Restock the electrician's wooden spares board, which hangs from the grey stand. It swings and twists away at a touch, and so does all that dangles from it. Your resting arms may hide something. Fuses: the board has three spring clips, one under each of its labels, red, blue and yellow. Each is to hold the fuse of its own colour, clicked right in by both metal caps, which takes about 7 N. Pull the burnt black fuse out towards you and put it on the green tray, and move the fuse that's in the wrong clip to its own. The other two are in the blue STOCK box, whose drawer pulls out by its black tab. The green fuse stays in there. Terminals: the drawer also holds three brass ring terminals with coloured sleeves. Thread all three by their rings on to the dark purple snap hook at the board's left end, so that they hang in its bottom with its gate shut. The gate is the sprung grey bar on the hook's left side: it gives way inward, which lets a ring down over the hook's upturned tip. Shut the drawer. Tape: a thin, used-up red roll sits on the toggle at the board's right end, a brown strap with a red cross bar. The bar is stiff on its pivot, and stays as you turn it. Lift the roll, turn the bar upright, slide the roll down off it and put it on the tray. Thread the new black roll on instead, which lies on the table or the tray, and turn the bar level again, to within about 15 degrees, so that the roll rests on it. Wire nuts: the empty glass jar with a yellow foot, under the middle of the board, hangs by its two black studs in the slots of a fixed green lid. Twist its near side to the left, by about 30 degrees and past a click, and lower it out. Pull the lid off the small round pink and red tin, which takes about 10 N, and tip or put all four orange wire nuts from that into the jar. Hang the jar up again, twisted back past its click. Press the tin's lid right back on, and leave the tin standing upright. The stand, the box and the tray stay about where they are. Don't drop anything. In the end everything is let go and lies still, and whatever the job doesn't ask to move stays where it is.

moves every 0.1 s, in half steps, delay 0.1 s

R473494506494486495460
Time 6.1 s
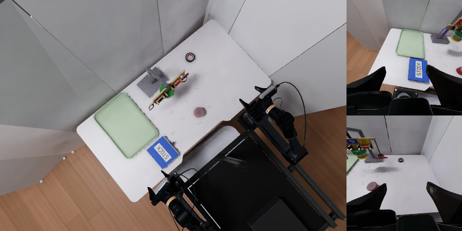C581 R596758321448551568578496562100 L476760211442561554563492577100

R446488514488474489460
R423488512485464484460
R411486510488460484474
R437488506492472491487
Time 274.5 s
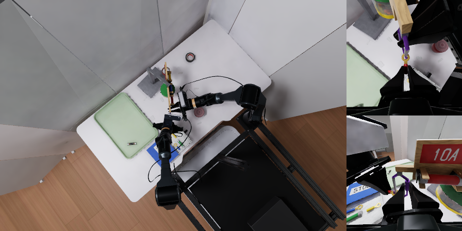C581 R491781302406527478477499597010 L494789288510586551599497485009

R496494505
R496492505
R496494505
R496494505
R496494505
R496494505
R496494505 L501500493500502500514
R496494505 L501500487498502499514
R496494505 L497496473498502499510
R496496505 L496492459
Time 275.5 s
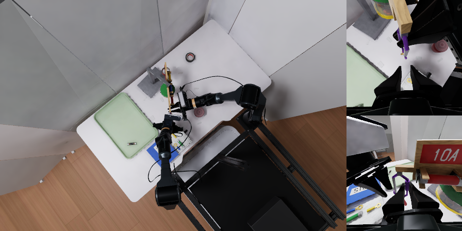C581 R491781301406526478477499597010 L494789287511586551599497484022

R496496505 L491492434494492498500
R497496503 L490494414490486496500
R499496504 L493500432490488496500
R499496504 L500502452486480495500
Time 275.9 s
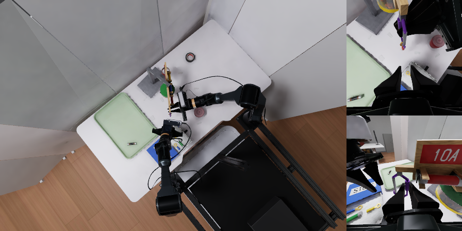C581 R491781301406526478477499597010 L493786278509587549599496489022

R499496504 L506500466483472493500
R499496504 L508510464475464489500
R499496504 L510520464472462489500
R499496504 L511520467472460489500
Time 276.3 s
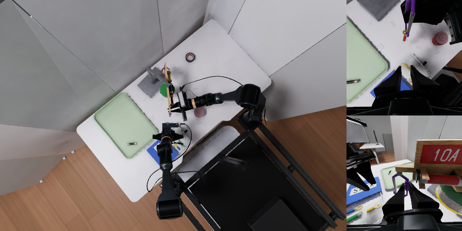C581 R491781301406526478477499597010 L493788273506591540599491507022

R499496504 L511520467471460491500
R499496504 L509522468471460491500
R499498504 L508524467473460492500
R499498504 L508530467474458493500
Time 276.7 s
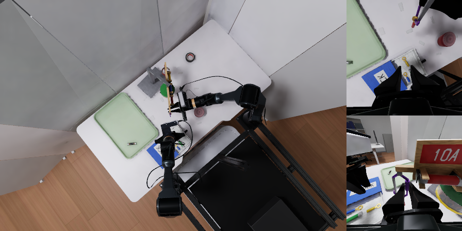C581 R491781301406526478477500597010 L495791268503596527594488532022

R499498504 L508532467474458493500
R499498504 L508546467476460497500
R499496504 L508554467480464501500
R499498504 L507552471485470502500
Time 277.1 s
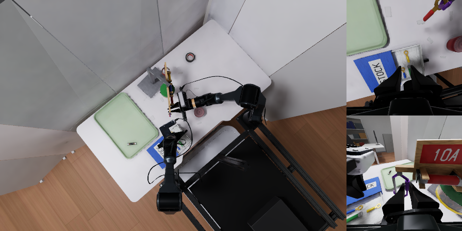C581 R491781301406526478477500597010 L496796264500599515584492554022

R500498503 L505548473487476502500
R500498503 L504542477490480502500
R500498503 L503538481492484503500
R499498504 L502532483492486503500
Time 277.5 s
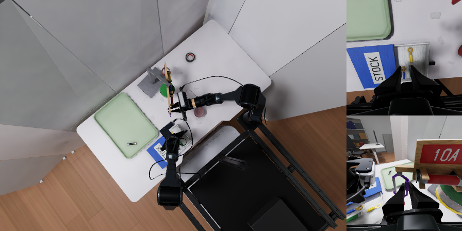C581 R491781301406526478477500597010 L497803261497600509576496565022

R499498504 L502528483495490503500
R500498503 L502526483495490503500
L502526483493492502500
L501516487494494500500
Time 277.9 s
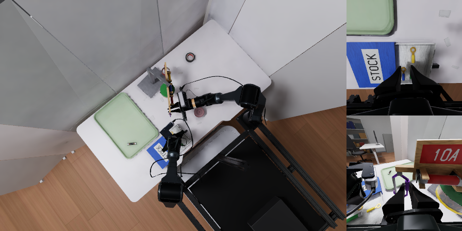C581 R491781301406526478477500597010 L497805260495600507572498569022

L499506492
L499502492
L499502492
L501502493
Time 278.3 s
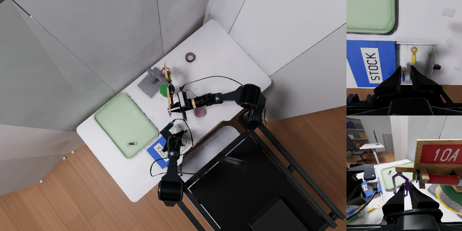C581 R491781301406526478477500597010 L497806260495600506571499571022

L500502494
L500502494
L500502494
L500502494
L500502494
L500502494
L500502494
L500502494
L500502494
L498502496
L500502497
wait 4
L500502497
hold
L509514514502502501500
L516526530
L520532538503502500500
L520528550508502499500
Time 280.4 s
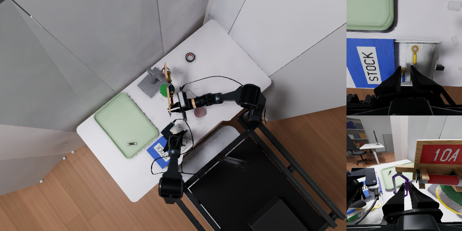C581 R491781301406526478477500597010 L499810260495600503571502570022

L515514540508502499500
L511510533508502499500
L508512528506502500500
L503516521
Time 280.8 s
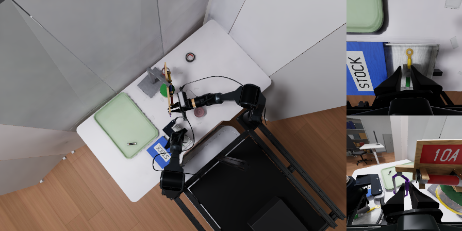C581 R491781301406526478477500597010 L500814264495600503572501569022

L500514516504498501500
L498512511
L496512507
L496510505503498500500
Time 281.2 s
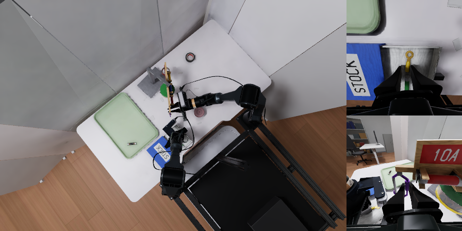C581 R491781301406526478477500597010 L500816265494600504572501570022

L502502507
L505494512504500498500
L505494512
L504494511
L502494513
L504494511
L504494511
L504494511
L502494513
L504494511
L502494510
L502494510
L504494511
L502496510
L502494510
L504494511
L504494511
L504494511
L502494510
L502494510
L502496510
L502496510
L502496510
L502496510504500498479
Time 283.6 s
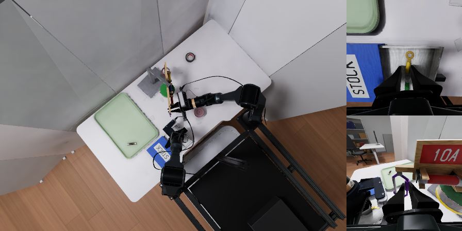C581 R491781301406526478477499597010 L500817264494600504572501570022

L502494510504500498479
L502496510503500500492
L501496508503500500492
L501496508503500500492
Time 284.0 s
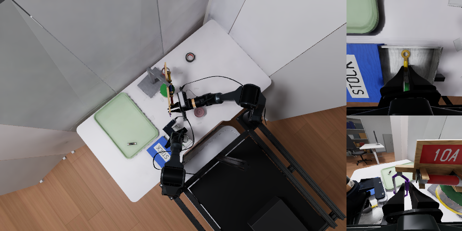C581 R491781301406526478477500597010 L500817265495600504572501570009

L500496506
L500496506
L497480492
L493462478
L480444456498506499492
L469436433496512499492
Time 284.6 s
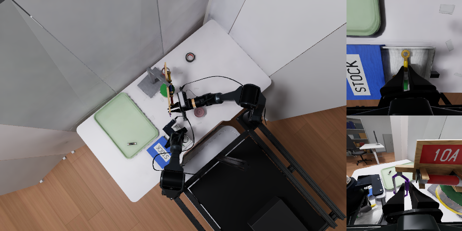C581 R491781301406526478477500597010 L500811264495600508573498569009

L467422450501526498492
L473408476510536498492
L483412504515544498492
L491420519518546497492
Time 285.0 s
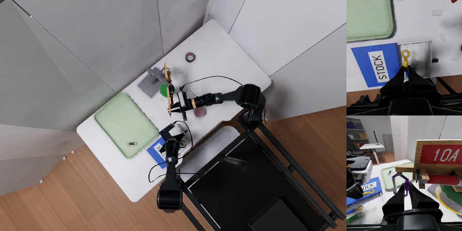C581 R491781301406526478477500597010 L496799259498599512581495558009

L495436533523544501492
L497448540527544502492
L497466534526544507492
L496476531526544510492
